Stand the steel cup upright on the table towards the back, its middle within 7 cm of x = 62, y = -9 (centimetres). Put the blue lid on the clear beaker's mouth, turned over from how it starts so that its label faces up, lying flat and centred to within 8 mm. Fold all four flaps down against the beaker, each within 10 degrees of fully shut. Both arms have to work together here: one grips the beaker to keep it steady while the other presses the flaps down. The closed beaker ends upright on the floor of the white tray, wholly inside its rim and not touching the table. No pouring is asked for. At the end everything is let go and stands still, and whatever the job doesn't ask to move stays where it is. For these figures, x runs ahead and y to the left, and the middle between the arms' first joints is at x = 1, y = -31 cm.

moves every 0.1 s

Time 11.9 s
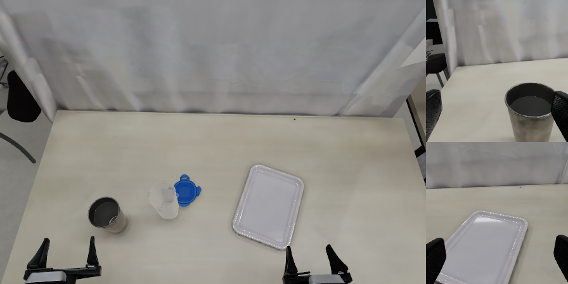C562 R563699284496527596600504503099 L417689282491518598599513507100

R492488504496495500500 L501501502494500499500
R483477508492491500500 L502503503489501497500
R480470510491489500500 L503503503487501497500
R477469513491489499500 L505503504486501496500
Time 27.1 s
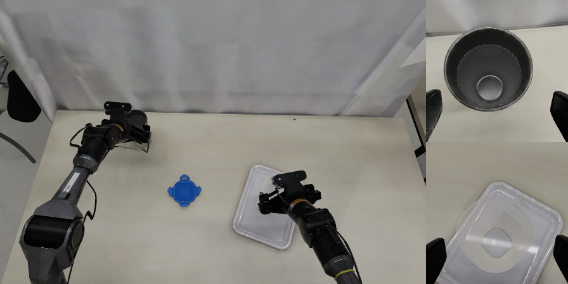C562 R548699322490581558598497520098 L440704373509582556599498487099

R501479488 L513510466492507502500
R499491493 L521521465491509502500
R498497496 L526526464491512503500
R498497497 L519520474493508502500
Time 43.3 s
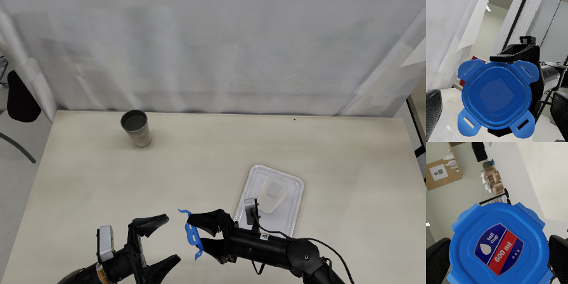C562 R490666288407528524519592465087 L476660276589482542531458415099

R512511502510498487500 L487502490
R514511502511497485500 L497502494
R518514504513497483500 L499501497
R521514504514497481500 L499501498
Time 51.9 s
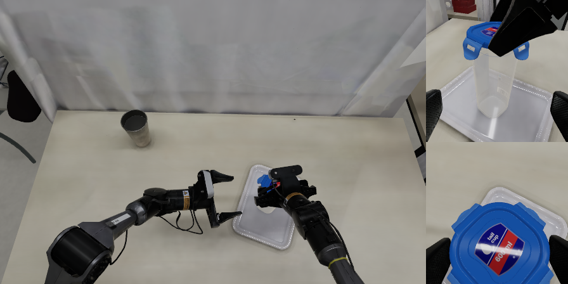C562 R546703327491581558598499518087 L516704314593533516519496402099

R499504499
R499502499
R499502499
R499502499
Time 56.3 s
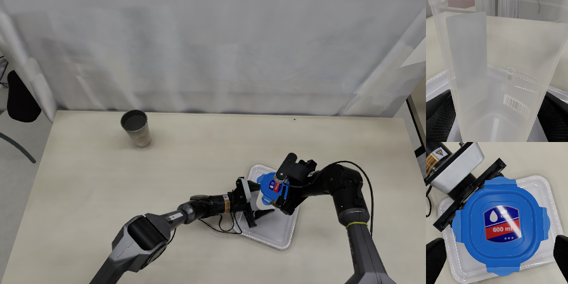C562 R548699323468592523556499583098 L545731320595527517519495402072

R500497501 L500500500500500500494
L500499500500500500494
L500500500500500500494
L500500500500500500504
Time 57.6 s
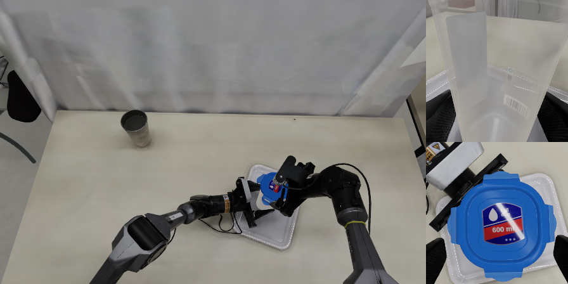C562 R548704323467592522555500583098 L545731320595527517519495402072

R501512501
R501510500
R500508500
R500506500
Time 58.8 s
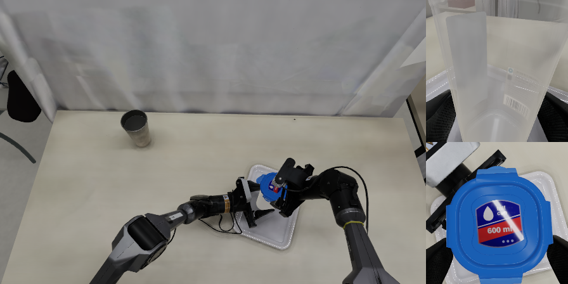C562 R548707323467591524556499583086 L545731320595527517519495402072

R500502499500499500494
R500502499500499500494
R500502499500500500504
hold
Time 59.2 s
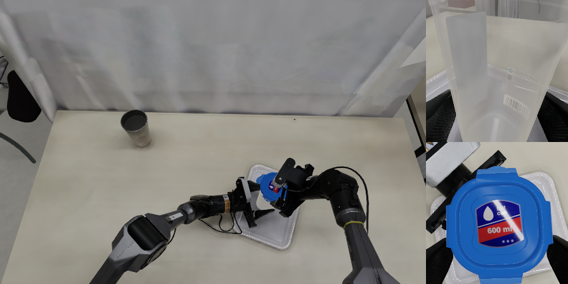C562 R548707323467591524556499583086 L545731320595527517519495402072

hold
hold
R500501499499500499514
R500501499499500499514
R500501499499500500508
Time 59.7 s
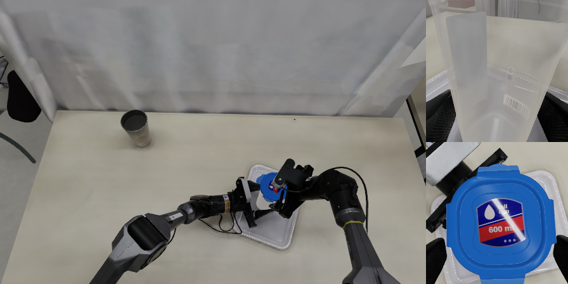C562 R548708323467591523556500583098 L545731320595527517519495402072

hold
R500498501
R500498501
R500485501501501500500
R500471500501502500500
R499471500500508500500
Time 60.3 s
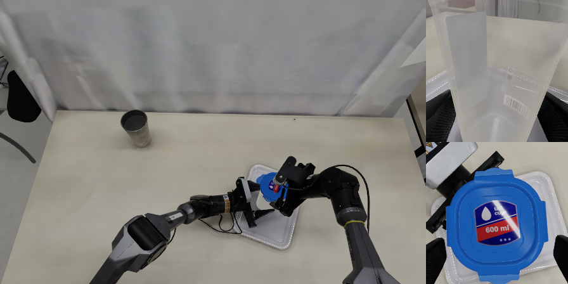C562 R548704324467592524558500582098 L545731320595527517519495402072

R498475498500514500500
R496484497501520500500
R496489498501523500500
R497492499502525499500
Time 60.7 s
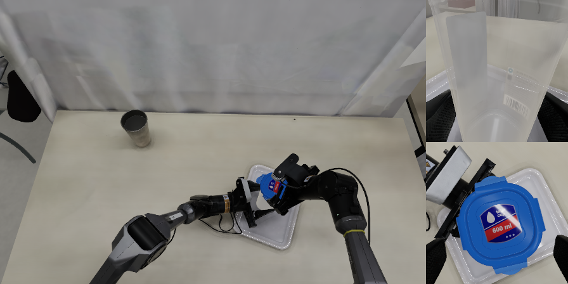C562 R547700323474592528574500568098 L545731320595527517519495402072

R498494499502525499500
R498494499502526500500
R498494500502526500500
R498494500503526500500
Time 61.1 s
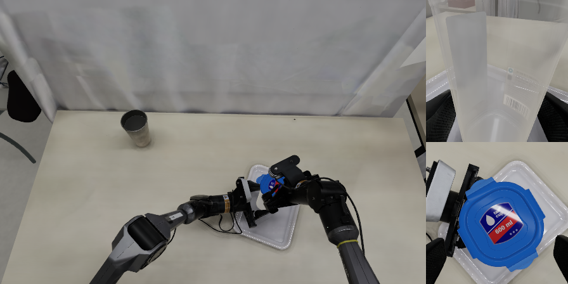C562 R547700322484593534590499544098 L545731320595527517519495402072

R498494500503526500500
R499494500503526500500
R499494501503525500500
R498494502503525500500
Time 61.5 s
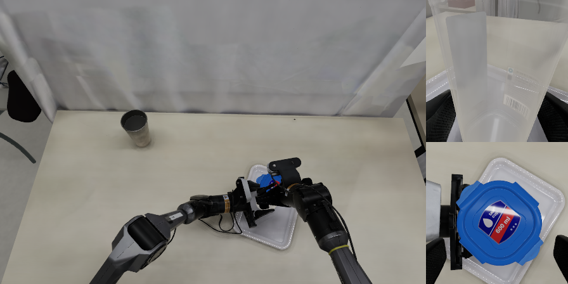C562 R546699322496593538599498517098 L545731320595527517519495402072

R498495502503525500500
R498495502502526500500
R498496502501526500500
R498497503501526500500
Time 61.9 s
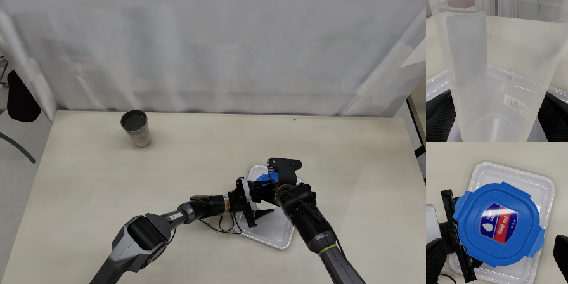C562 R546699323507592539599497488098 L545731320595527517519495402072

R498498502501526499500
R498498502501526499500
R498497502501526499500
R499497502501526499500
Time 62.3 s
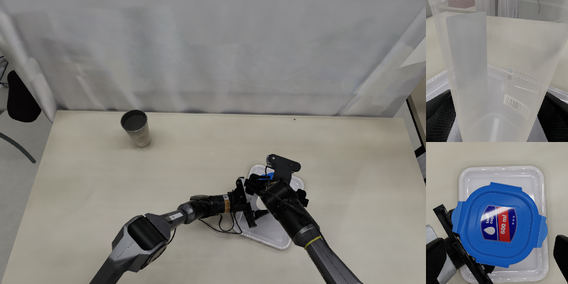C562 R545699323519592535592497460098 L545731320595527517519495402072

R499497501501525499500
R500498501501517499500
R501498500501509499500
R502497500500503499500
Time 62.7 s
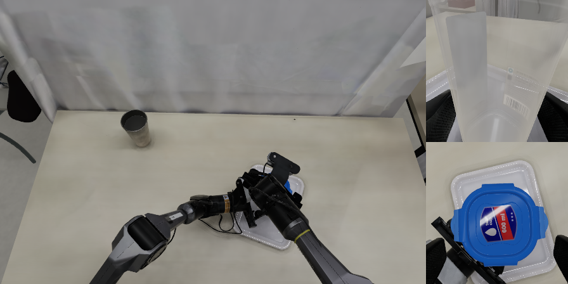C562 R545699323525591532583497444098 L545731320595527517519495402072

R502497501
R501497501
R501497501
R501498500
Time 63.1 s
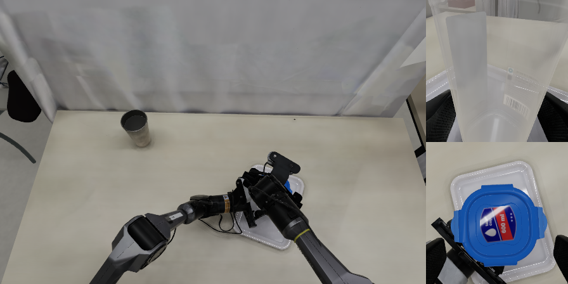C562 R545699323525591532583497444098 L545731320595527517519495402072

hold
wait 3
R500506501501499500500
R500512501501498500500
R500512500
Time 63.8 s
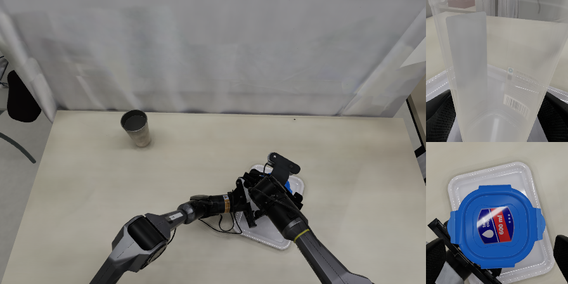C562 R545700323526591532583495445098 L545731320595527517519495402072

R499513500
R499513501
R499512501
R499512501
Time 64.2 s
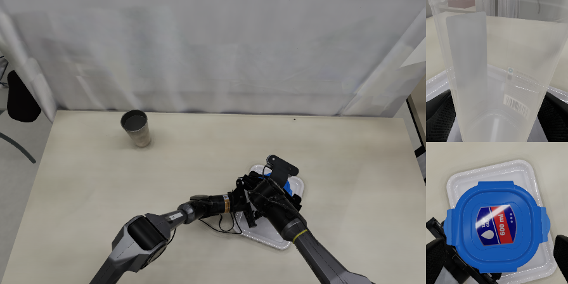C562 R545703323526591532584496445098 L545731320595527517519495402072

R499512500
R499512500
R499511500
R499508500
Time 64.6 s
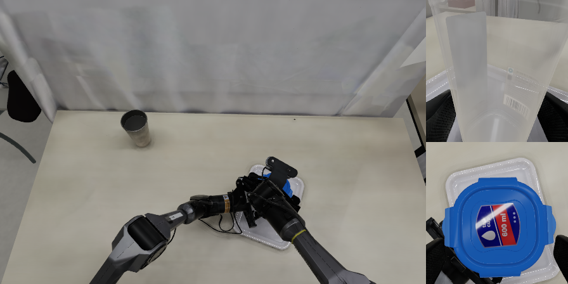C562 R545705323526591533583496445098 L545731320595527517519495402072

R500506500
R500505499
R500505499
R500505499500499501494
R500506499500499501494
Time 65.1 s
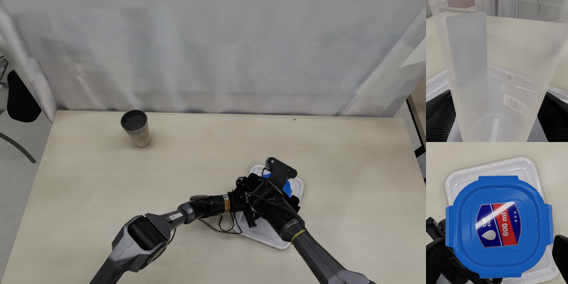C562 R545706323526591533584496446095 L545731320595527517519495402072

R500505500500500501488
R499503500500500501488
R499501500500500501491
R500501500500500500493
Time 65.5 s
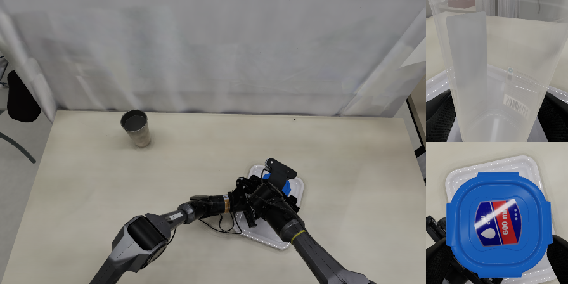C562 R545707323525591533584496446086 L545731320595527517519495402072

R500501500500500500494
R500501500500500501494
R500501500500500500514
R500501500500500500514
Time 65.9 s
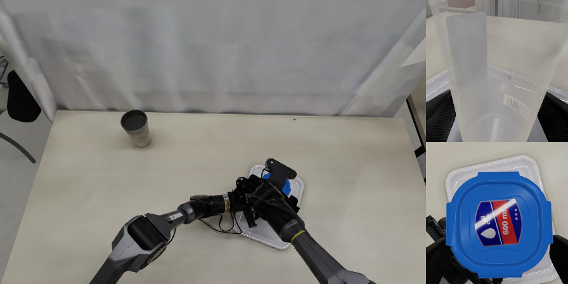C562 R545707323525591533584496446095 L545731320595527517519495402072

R500501500500500500508
hold
hold
hold
R500486500 L500500500500500500528
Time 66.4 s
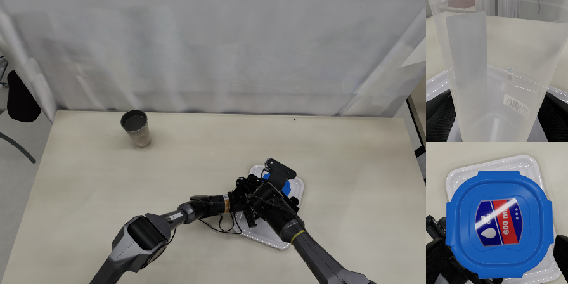C562 R545707323525591533584497446098 L545731320595527517519495402077

R500473499 L500500500500500500528
R500468496502496499500 L485496497500500501517
R500468492503492499500 L471491495500500503500
R500474492503492499500 L469489493
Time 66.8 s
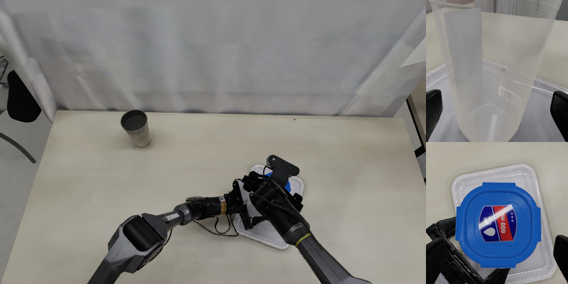C562 R545699323524590536586497449098 L541730318594530517519494402099

R499476490504489498500 L467481496501500502500
R499477487505486498500 L467477495501501502500
R500481488505487498500 L473479494
R501481489506486497500 L476474494500501502500
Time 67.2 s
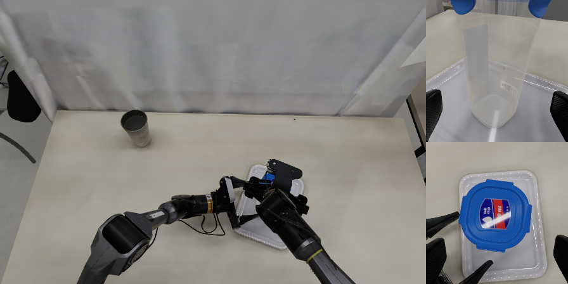C562 R545694319521588542592497460098 L531723317593531517519496402099

R499482491506486497500 L478472494
R499482492506486497500 L480472495
R499486495505490498500 L486482497
R499491497503494499500 L487488498
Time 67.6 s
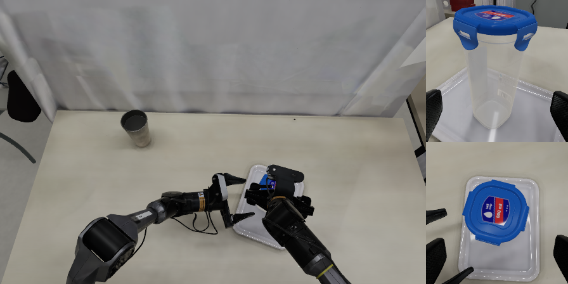C562 R544690317518586549596497471098 L526713316594531516519496402099

R499494499502497500500 L488490498
R499495499 L488490498
R499495500 L489490499
R499495500 L490492499
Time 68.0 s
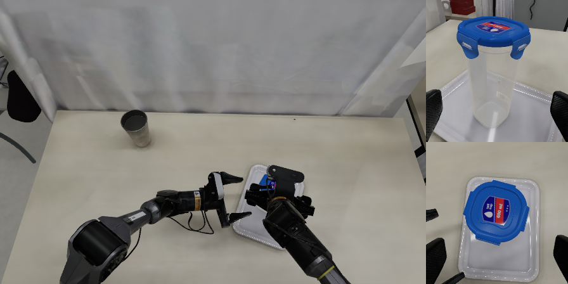C562 R544689317517585549596497472098 L523709315594531516518496402099

R499496500 L491494499
R499497500 L492495499499500503500
L492496500
L492496500
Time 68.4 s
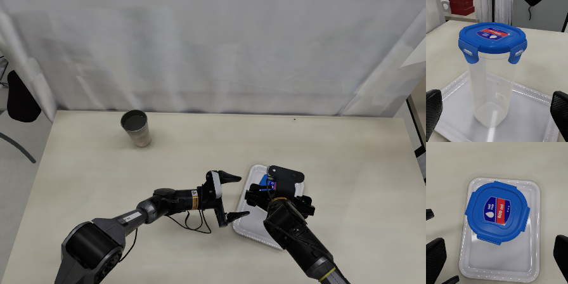C562 R544688316516585550596497473098 L522706315594532515518495402099

L493498500
L495500500
L496502500
L496503501
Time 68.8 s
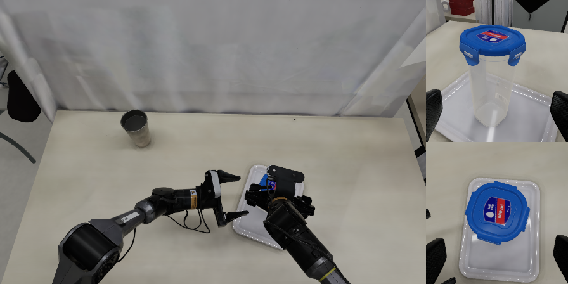C562 R544688317516585550596497473098 L521705315594532515518495402099

L496503501
L496503501
L497502500
hold
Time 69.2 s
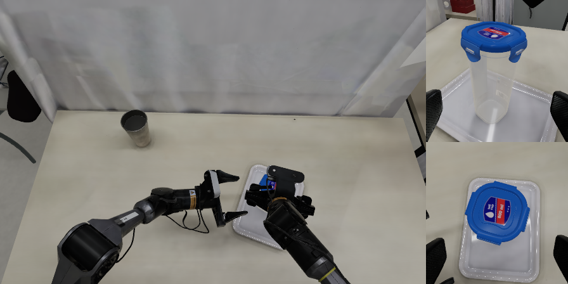C562 R544688317516585550596497473098 L520706315593533516518495402099

hold
hold
hold
hold
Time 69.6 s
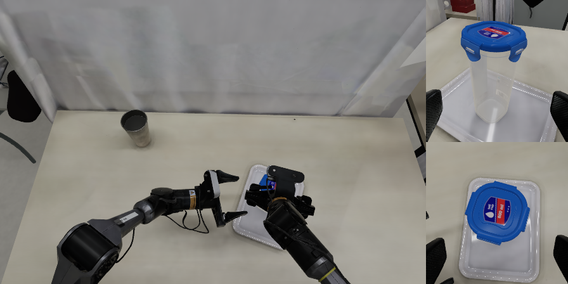C562 R544688317516585550596497473098 L520706315593533516518495402099

hold
hold
hold
hold
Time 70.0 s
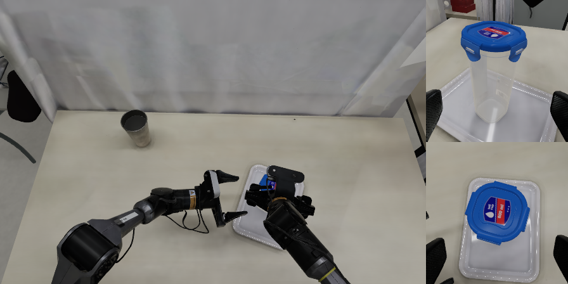C562 R544688317516585550596497473098 L520706315593533516518495402099

hold
hold
hold
hold
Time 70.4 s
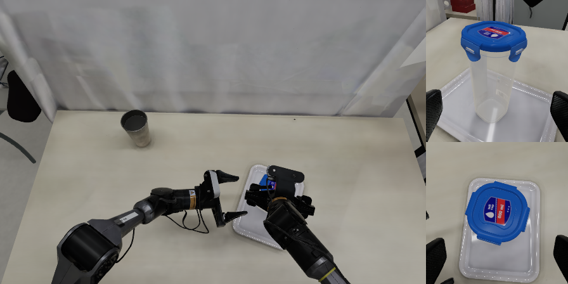C562 R544688317516585550596497473098 L520706315593533516518495402099

done
